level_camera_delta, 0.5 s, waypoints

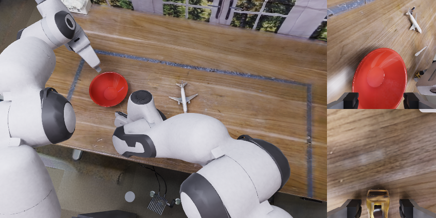R -105 1005 252, -12 96 -23, 88 0 -47, 43. L -272 885 516, 41 82 -40, 50 -57 -65, 51. Camera 1022, 0 94 35, 100 0 0

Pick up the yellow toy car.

R498501502501500500484 L543447433518492491502
